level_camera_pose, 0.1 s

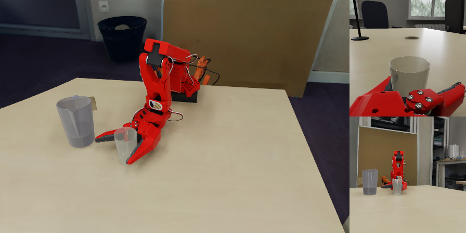R -93 450 429, -38 6 -92, -92 -1 38, 80. Camera 483, 2 63 78, 100 -3 0
R477613357462506408408499538080

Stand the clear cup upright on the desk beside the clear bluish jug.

R481609362463512408407499537080
